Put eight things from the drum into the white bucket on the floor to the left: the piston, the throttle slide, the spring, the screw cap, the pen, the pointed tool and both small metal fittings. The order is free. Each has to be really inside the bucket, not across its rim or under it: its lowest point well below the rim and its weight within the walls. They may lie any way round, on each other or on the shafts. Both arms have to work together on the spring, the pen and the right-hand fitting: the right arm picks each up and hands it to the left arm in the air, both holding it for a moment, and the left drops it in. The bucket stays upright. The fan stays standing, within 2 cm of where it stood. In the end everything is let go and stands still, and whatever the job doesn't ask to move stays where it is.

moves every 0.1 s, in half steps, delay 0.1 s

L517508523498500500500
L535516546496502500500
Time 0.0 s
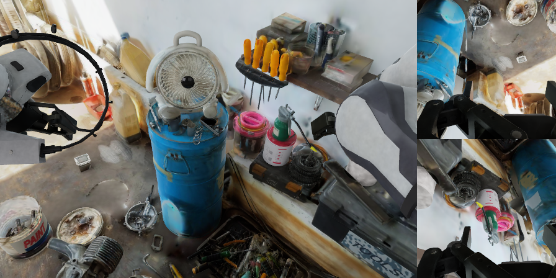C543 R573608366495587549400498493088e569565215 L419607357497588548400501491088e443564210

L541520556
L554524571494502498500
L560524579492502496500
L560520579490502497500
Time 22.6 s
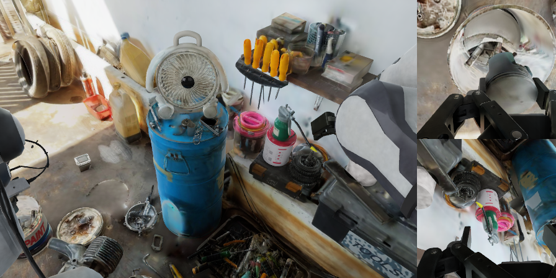C543 R573608366495587549400498493088e569565215 L322731395490599502435495424059e392592330

L503592486480486461490
L499600490482488465490
L498602494486490471490
L496588500491492480490
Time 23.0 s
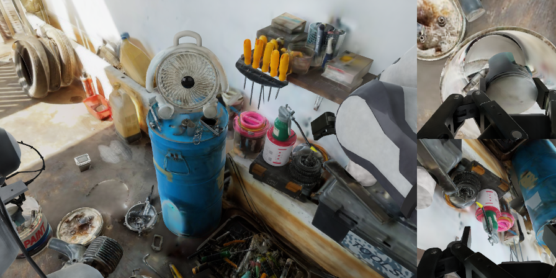C543 R573608366495587549400498493088e569565215 L324742392506600494438499421059e387604330

L496578504493496488490
L496566504496498494490
L496552504
L496542502
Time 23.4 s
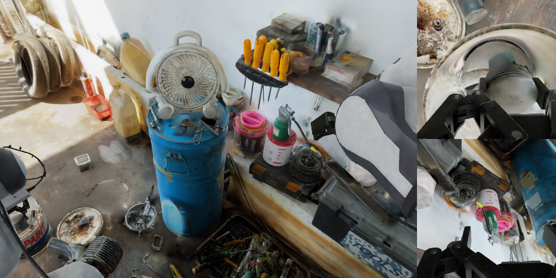C543 R573608366495587549400498493088e569565215 L324754392510599493439500421059e385617330

L498534500
L498528498
L498522498
L498514496
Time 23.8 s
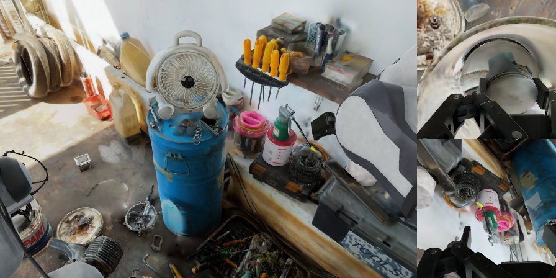C543 R573608366495587549400498493088e569565215 L323759393510599493439500421059e385623330

L498512496
L500514494
L500516494
L500516494
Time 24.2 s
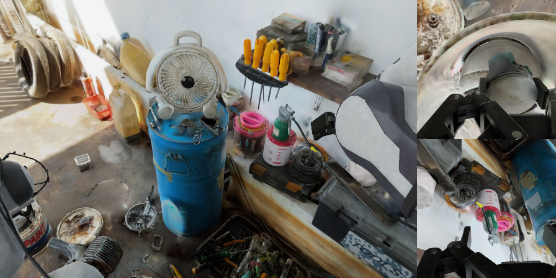C543 R573608366495587549400498493088e569565215 L323761393510599493439500421059e385625330

L500512494
L500506494
L500502494
L500500494
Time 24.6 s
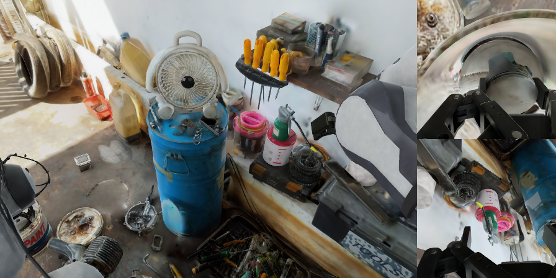C543 R573608366495587549400498493088e569565215 L323763393510599493439500421059e385627329

L500498494
L500498492
L500500492
L502500492
L502500492
L502500492
L502500492
L502500492
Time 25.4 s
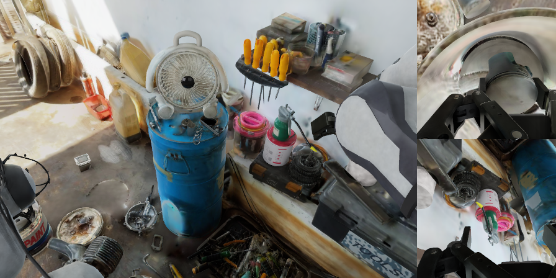C543 R573608366495587549400498493088e569565215 L323762393510599493439500421059e385628329

L500500494
hold
hold
hold
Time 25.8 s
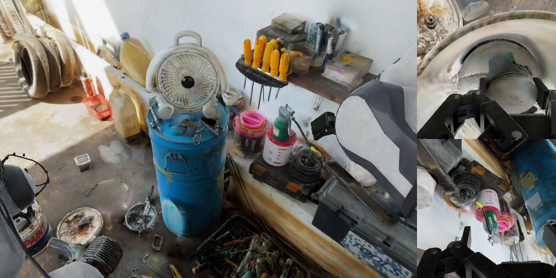C543 R573608366495587549400498493088e569565215 L323762392511599492439500421059e385628329

hold
hold
hold
L500500500500498500514
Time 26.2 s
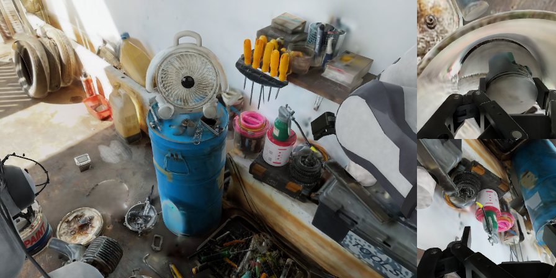C543 R573608366495587549400498493088e569565215 L323763392511599492439500421059e385628329

L500500500500498500512
L500500498500498500512
L500500498500498500508
hold
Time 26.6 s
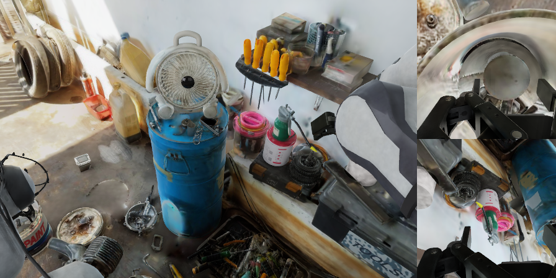C543 R573608366495587549400498493088e569565215 L323762393511599492440500420071e384628329

hold
hold
hold
hold
hold
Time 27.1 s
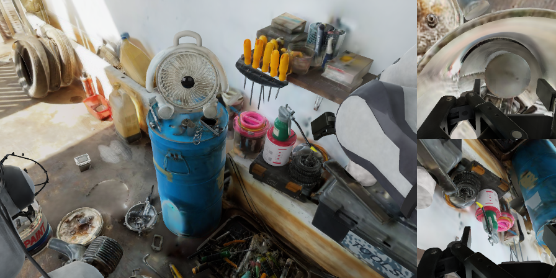C543 R573608366495587549400498493088e569565215 L323762393511599492440501420071e384628329

hold
L502460498
L502418498
L502372498
L506336494
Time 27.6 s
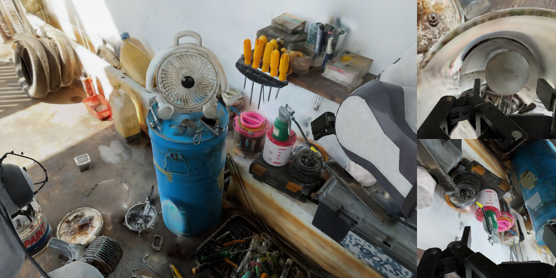C543 R573608366495587549400498493088e569565215 L322757394511599493440501420071e384622329

L517320489
L531318484
L561330487
L588344489
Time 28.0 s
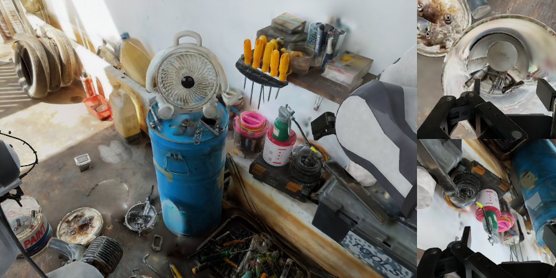C543 R573608366495587549400498493088e569565215 L323730396511599494440502420071e387601328

L610360494
L622368497
L628374497
L628376497
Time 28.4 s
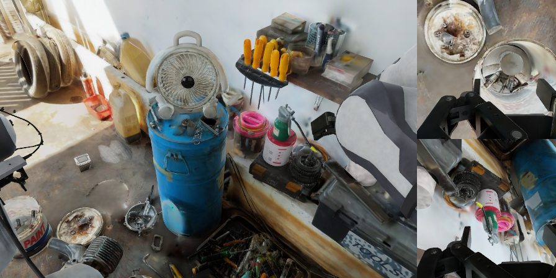C543 R573608366495587549400498493088e569565215 L336714399511599493440501420071e394584327

L628380497500508502500
L626382497502514504500
L626384497504518506500
L624386497506520506500
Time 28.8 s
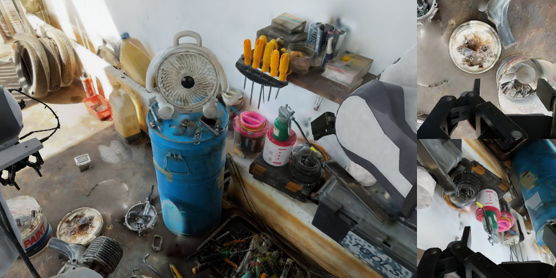C543 R573608366495587549400498493088e569565215 L354698403511599494436502423071e404569323

L622388497508524508500
L620392497511526509500
L620396499513530511500
L620400499513532513500
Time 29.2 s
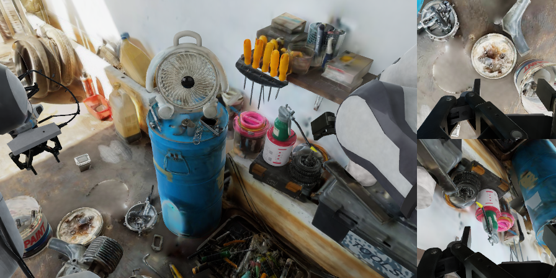C543 R573608366495587549400498493088e569565215 L376680407509600498427506432071e416557316

L620404501513534513494
L620408503515536513494
L606420502513534513493
L592434501513532513500
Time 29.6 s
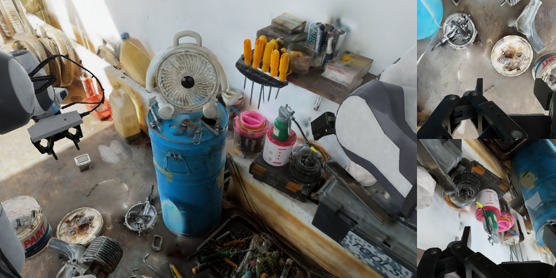C543 R573608366495587549400498493088e569565215 L393669411507600502418507443065e423550309

L580442500513530511500
L552460497509522510500
L550462497509522510500
L554462501511524509500
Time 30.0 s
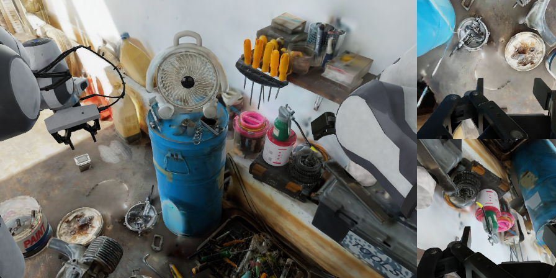C543 R573608366495587549400498493088e569565215 L405663413505600506413507451064e429546304

L566456506511528511500
L554462501511524509500
L558462503511524509500
L560462503511524509500
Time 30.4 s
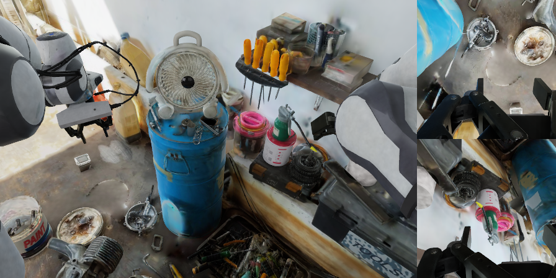C543 R573608366495587549400498493088e569565215 L417658416504599510408508461064e432544302

L570460506511526511500
L554466503509522512500
L558466505511522509500
L560466507511522509500
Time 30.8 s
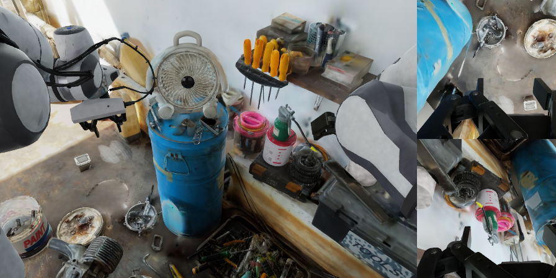C543 R573608366495587549400498493088e569565215 L426654418503599512405507469064e435544300

L571464510513524511500
L554470505511520509500
L558470507511520509495
L561470509511520509495
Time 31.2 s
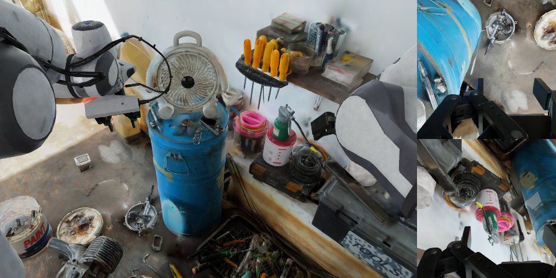C543 R573608366495587549400498493088e569565215 L437651420503599516403507477064e437543299

L571468512511522509495
L557472511511518509500
L559470515511518509500
L563470519511516509500
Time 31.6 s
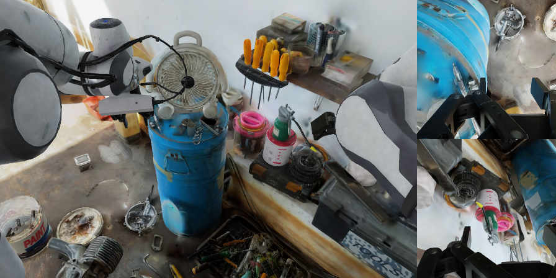C543 R573608366495587549400498493088e569565215 L448648422503598519401505486059e439543298

L573468524511516509500
L559472521510512507500
L563474523510512507500
L566478526510514507500
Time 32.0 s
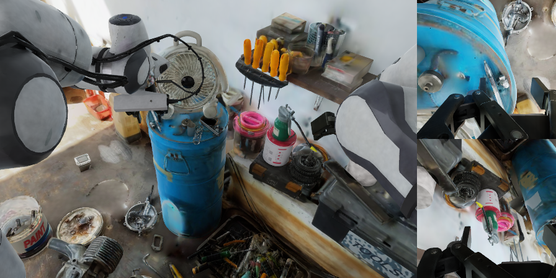C543 R573608366495587549400498493088e569565215 L459645424502598522400504493059e441543298

L578480532510514507500
L564484531508512506500
L566488532506510506500
L560492535506510506500
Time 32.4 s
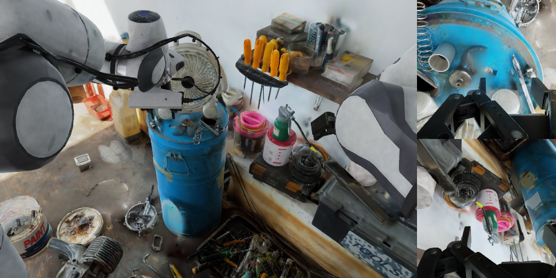C543 R573608366495587549400498493088e569565215 L470642425502597525400502500059e443543299

L558494535506508506500
L554496531504508504500
L540496528504506504500
L531496524504504504500
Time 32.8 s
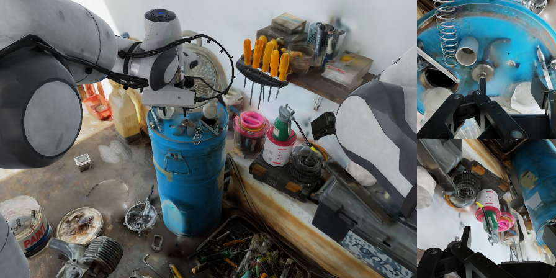C543 R573608366495587549400498493088e569565215 L478642428503596526400502504059e444544302

L525496523
L523496521
L521496519
L521496517
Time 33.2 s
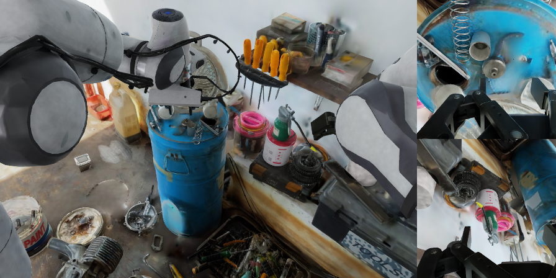C543 R573608366495587549400498493088e569565215 L482641430503596527400502504059e445545304

L519496517
L521496517
L515496515
L509496514
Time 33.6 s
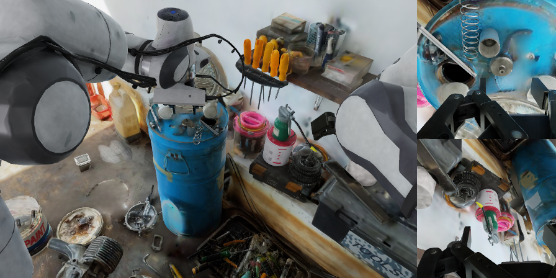C543 R573608366495587549400498493088e569565215 L485641430503596527400502504059e445546305

L505498512
L501498512
L503498510
L500498508
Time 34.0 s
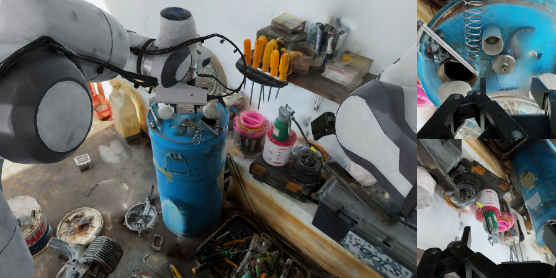C543 R573608366495587549400498493088e569565215 L485641431502596527400501504059e446546305

L500498506
L500498506
L500500506
L500500506
L500500506
L500498506
L500498506
L500498506
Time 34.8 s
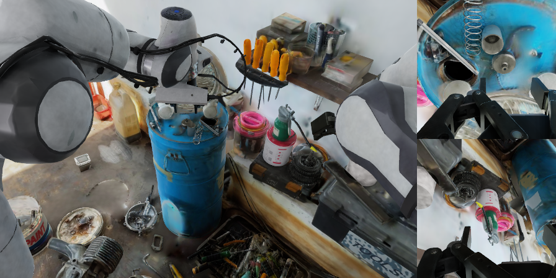C543 R573608366495587549400498493088e569565215 L485641431502596527400501504059e446546306

L500500504
L500500504
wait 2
L498520504
L498538504
L498540504
L500544504
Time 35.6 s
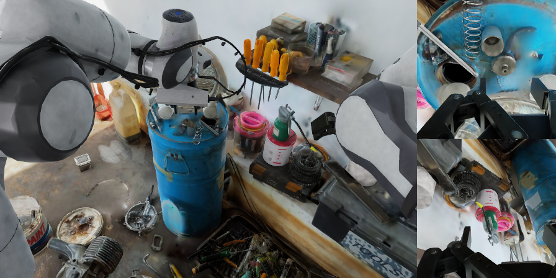C543 R573608366495587549400498493088e569565215 L485644431501596526400500504059e446547307

L498540504
L498536502
L498528498
L496522498
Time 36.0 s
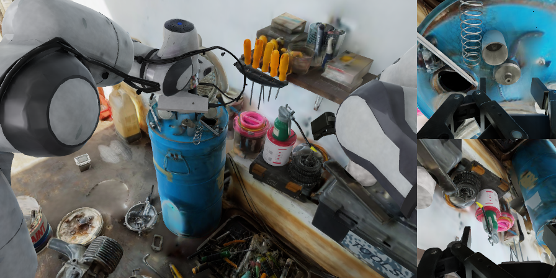C543 R573608366495587549400498493088e569565215 L485650432501597526400500504059e446548310

L496520498
L496520498
L496516498
L498518498
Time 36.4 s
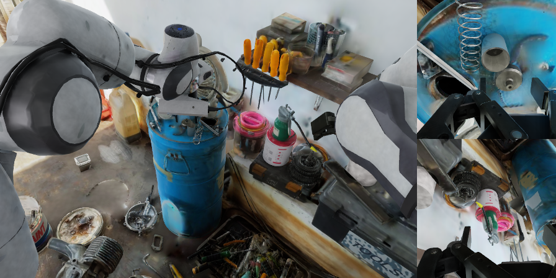C543 R573608366495587549400498493088e569565215 L485652432501597526400500504059e446549311

L496518498
L496514498
L496510496
L496504498
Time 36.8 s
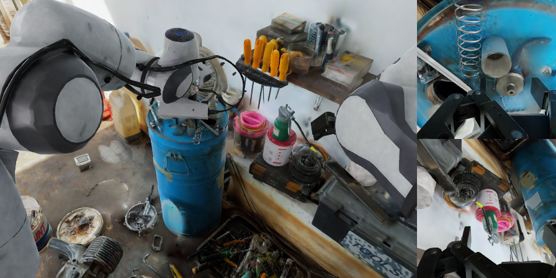C543 R573608366495587549400498493088e569565215 L485654432501597526400500504059e446549312

L498502498
L498502498
L496502498
L496502498
L496502498
L496502498
L496502498
L496502496
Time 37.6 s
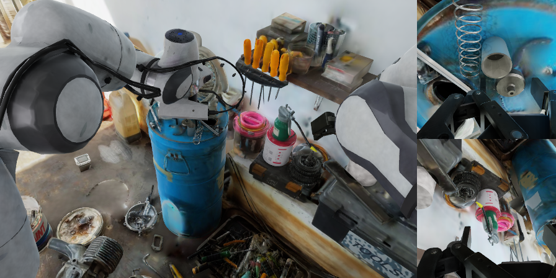C543 R573608366495587549400498493088e569565215 L485655432501596527400500504059e446549312

L498500494
L498500492
L496500492
L496500492
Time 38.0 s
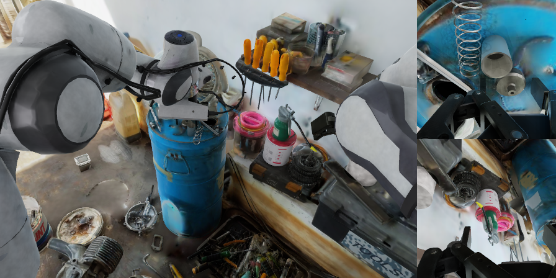C543 R573608366495587549400498493088e569565215 L485655433502596528400500505059e446549312

L496500492498500500460
L495500490498500500460
L495500490498500500460
L499504490498500500460
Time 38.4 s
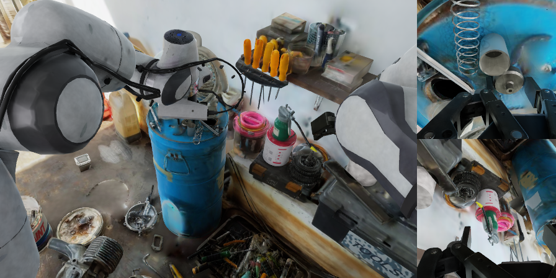C543 R573608366495587549400498493088e569565215 L485654433501596528400500504038e446549311

L501506488498500500463
L501506488498500500463
L501506488498500500463
L501506488
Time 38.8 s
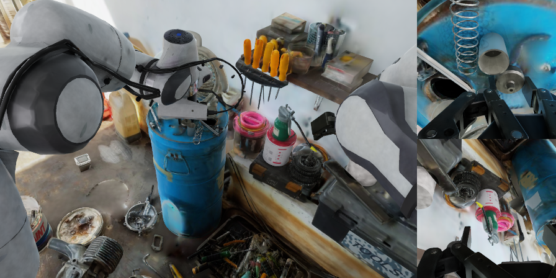C543 R573608366495587549400498493088e569565215 L485654433501596528400500504038e446549311

L501506488
L501506488
L501506488
L501490490
L500476492
L494454492
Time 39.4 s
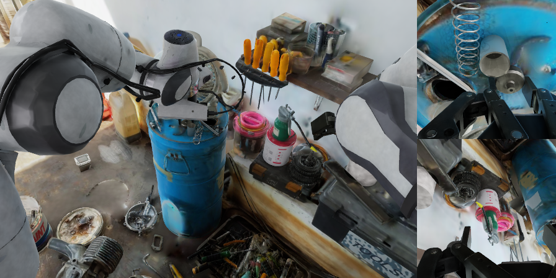C543 R573608366495587549400498493088e569565215 L485654432501596528400500505038e446549310

L488430493
L461412488
L435402484
L441422487
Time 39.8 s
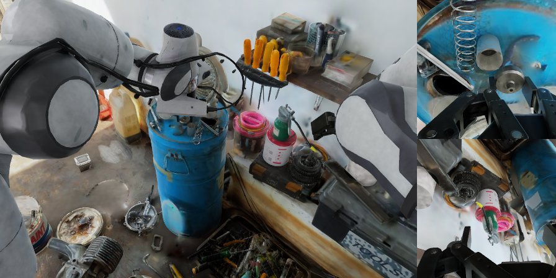C543 R573608366495587549400498493088e569565215 L482647431499596528400499503038e446547307

L457448488
L483470491498504496490
L500482494496506496490
L504484498496506494490
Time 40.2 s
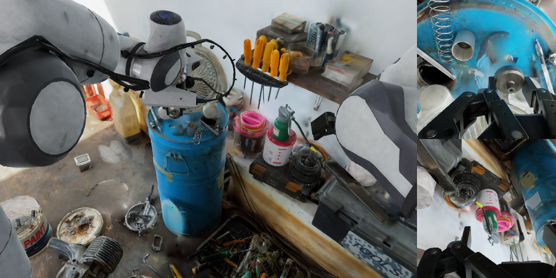C543 R573608366495587549400498493088e569565215 L476642429498596528400498502038e445544302

L504482502498506494490
L504480502498506494490
L504480504498506494490
L504480504498504494490
L504480504498504494490
L504480504498504496490
L504480504498504496490
L504480504498504496490
L474484495498500496490
L445488489498496496490
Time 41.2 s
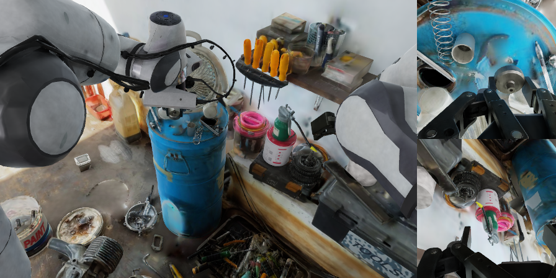C543 R573608366495587549400498493088e569565215 L475643429499596528400498502038e444544302

L425490484498494496490
L409494477498490498490
L406496473498488498490
L406498473498486498490
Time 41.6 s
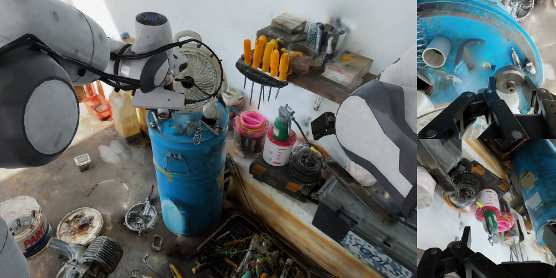C543 R573608366495587549400498493088e569565215 L464644427496597526400497496038e443543300

L433496480500492498490
L433498482500490498490
L431500482500488498490
L419502480500484498490
